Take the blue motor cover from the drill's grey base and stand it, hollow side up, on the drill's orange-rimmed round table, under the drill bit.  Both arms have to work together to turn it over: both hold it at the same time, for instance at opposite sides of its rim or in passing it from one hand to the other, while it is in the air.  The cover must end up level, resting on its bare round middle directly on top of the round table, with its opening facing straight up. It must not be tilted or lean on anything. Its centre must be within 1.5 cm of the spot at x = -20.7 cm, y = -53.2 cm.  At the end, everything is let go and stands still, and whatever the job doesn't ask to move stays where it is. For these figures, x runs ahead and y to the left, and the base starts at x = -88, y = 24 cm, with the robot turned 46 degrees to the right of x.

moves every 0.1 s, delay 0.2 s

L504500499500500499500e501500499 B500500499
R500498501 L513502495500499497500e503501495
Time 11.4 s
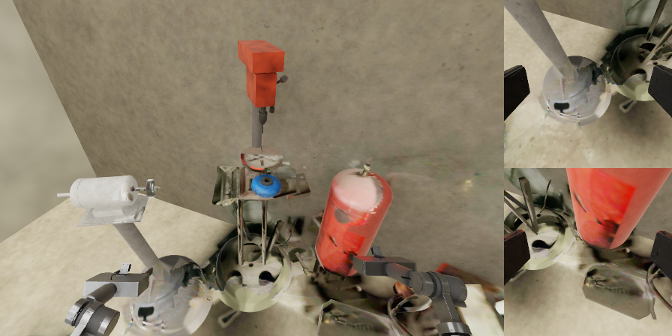C536 R606709387502571571600501497094e607663253 L389716378499567574600502499094e385665240 E500536

R500498501 L526502491501498493500e508501490
L540502487501498489500e513501485
L552501482501497485500e518501481
L562498478501495482500e521501478
L569494475501494479500e524500475
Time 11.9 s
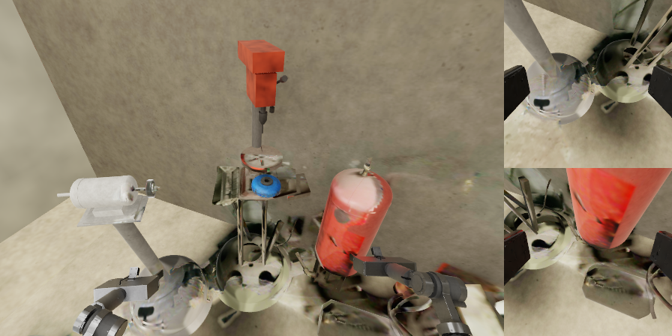C536 R606709387502571571600501497094e607663253 L406716373508566575599484504094e391665234 E500536

L574488473501494477500e527498473
L576483471500493475500e530496472
L575477471499492473500e531494471
L572470471498492471500e532492471
L568464472498492470500e532490471
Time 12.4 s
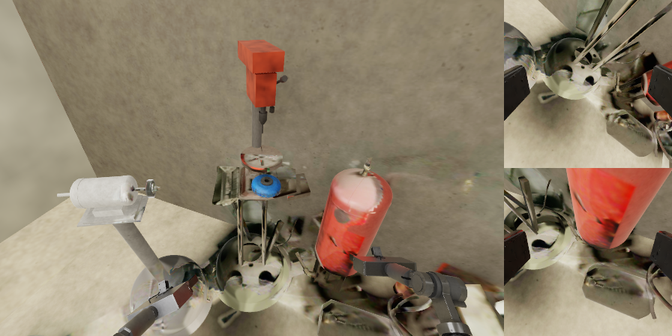C536 R606709387502571571600501497094e607663253 L445708359526558578579441517094e405664221 E500536

L562460475498491470500e531488472
L554457478497491472500e530487474
L546455481497491473500e528486477
L538456484497491474500e525486479
L530460486497493477500e522487481
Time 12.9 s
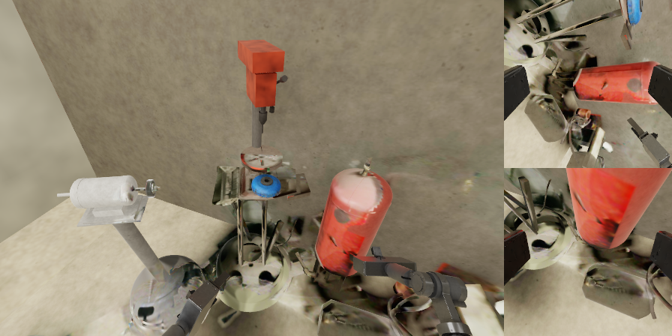C536 R606709387502571571600501497094e607663253 L474688348539544581537412530094e420659208 E500536

L523464489498494480500e519488485
L517471492498495484500e515490488
L511479495498496489500e511492492
L506488497499498493500e506495495
L502497498e501498497
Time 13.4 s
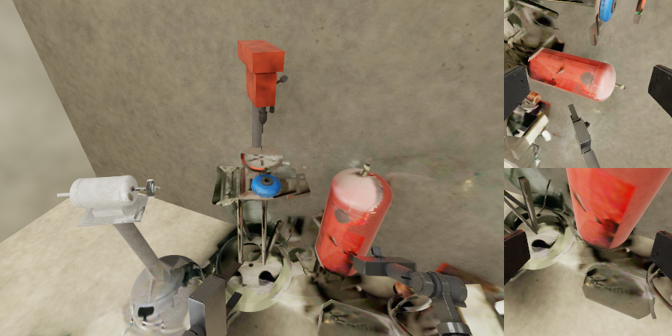C536 R606709387502571571600501497094e607663253 L487669343544532584498407537094e431653201 E500536

L501501498
L501501498
L501501498
L500502498
L500502498
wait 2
R498500501e498500500
R492502503502500500500e493501498
R484503505505500499500e487502495
R475504506507499499500e481503492
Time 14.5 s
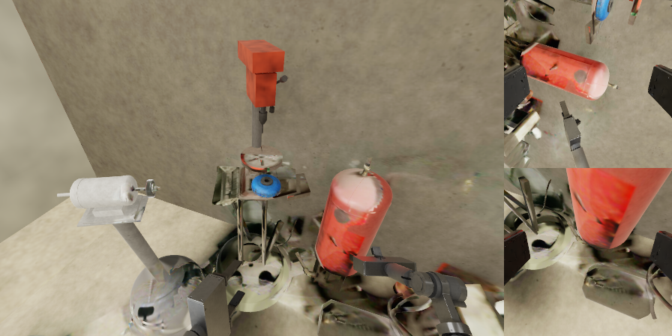C536 R605709388502570572600501497094e605663252 L488666343544530585493407537094e432652199 E500536

R466504507508498499500e476504491
R458503507510498499500e471503489
R450499506512498499500e467503487
R443496503513497499500e464501485
R437491501514496500500e463500484
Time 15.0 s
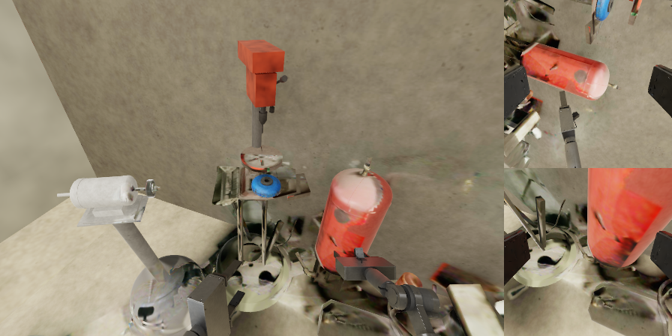C536 R586710392502556583600498499094e593664247 L488666343544530585493407537094e432652199 E500536

R433486497515496501500e462498483
R429481493515495501500e462496483
R428476489515495501500e463495483
R429472487515495502500e464493483
R431470484514494502500e467492485
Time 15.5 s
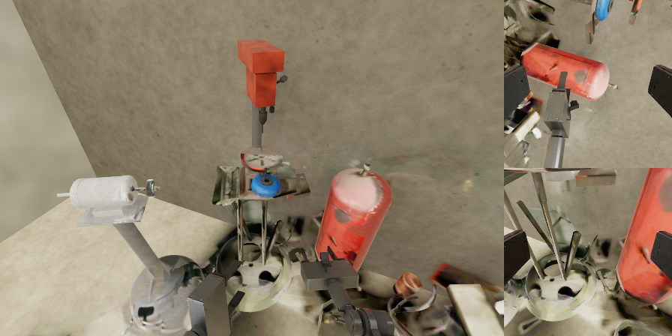C536 R555702391495534594600498506094e575663240 L488666343544530585493407537094e432652199 E500536

R439470482513495504500e471492486
R446470483512495503500e474492488
R455475484509496502500e479493490
R467480488507498502500e485494493
R481488493504499502500e491497496
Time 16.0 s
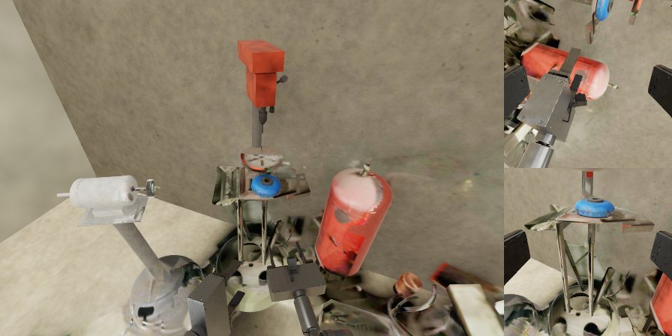C536 R523687384486509599599499515094e560660233 L488666343544530585493407537094e432652199 E500536

R493496497e497499498
hold
hold
hold
hold
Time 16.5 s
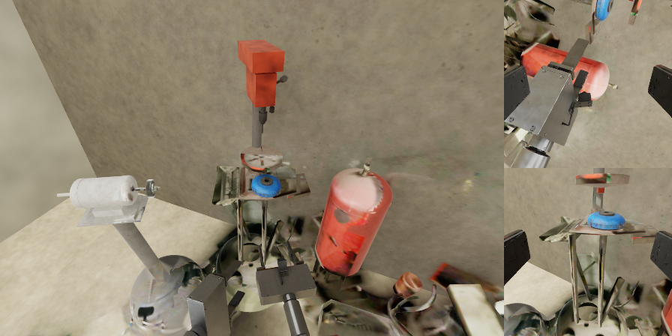C536 R516683381484504599599500516094e557658232 L488666343544530585493407537094e432652200 E500536

B505500500
B510500500
B515500500
B518500500
B519500500
B519500500
B519500500
B519500500
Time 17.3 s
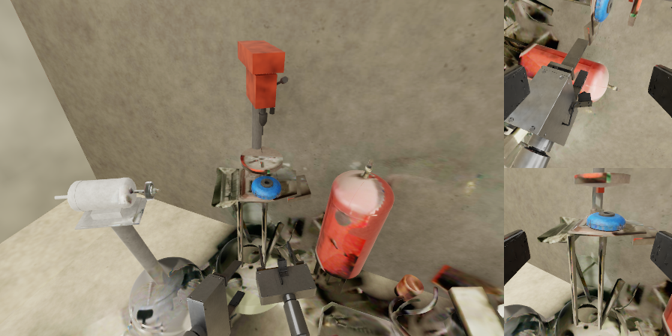C536 R516681386483504598599500517094e558657236 L488665347543530585493407537094e434651204 E500536

B519500500
B519500500
B519500500
B519499500
B519499500
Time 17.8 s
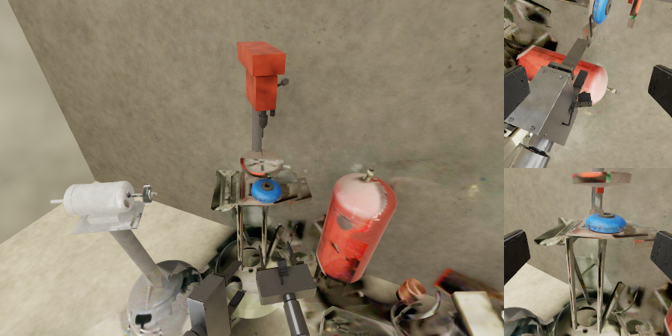C537 R520680382483504598599500517094e563655232 L493664343543530585493407537094e438649199 E500536

B519500500
B520500500
B520499500
B520499500
B519499500
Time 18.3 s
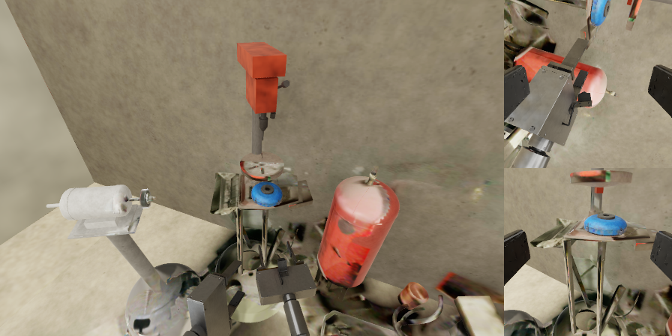C536 R523680382483504598599500517094e564656232 L495664343543530585493407537094e440649199 E500536

B519499500
B519499500
B519499500
B519499500
B519499500
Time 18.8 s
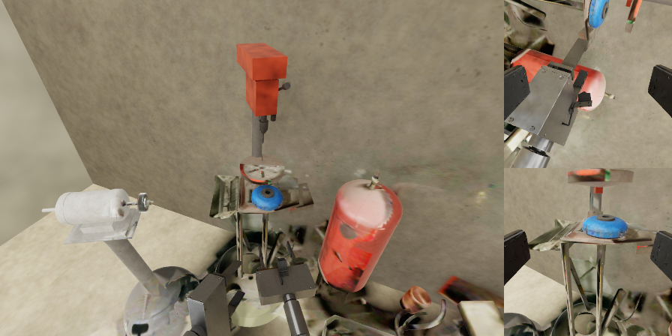C536 R517675380483504598599500517094e559651230 L489659341543530585493407537094e435644197 E500536

B519499500
B519499500
B520499500
B520499500
B520499500
